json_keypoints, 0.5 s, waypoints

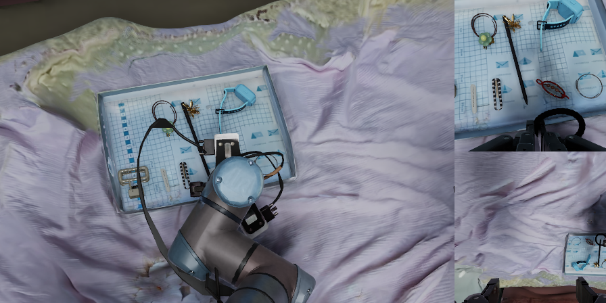R 375 -333 456, 48 2 -88, 0 100 2, 88. L 559 13 90, 29 4 -96, -12 -99 -7, 8. Camera 126 94 1396, 36 -8 -93, -21 -98 0
{"right": {"points": [317.4, -335.6, 560.8, 375.4, -387.0, 454.5, 375.5, -279.5, 457.0]}, "left": {"points": [524.0, 8.4, 204.7, 556.9, -1.1, 88.9, 560.4, 26.4, 90.9]}}

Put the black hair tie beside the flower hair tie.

{"left": {"points": [709.7, 84.1, 210.9, 714.2, 94.6, 91.0, 724.5, 111.4, 94.6]}}
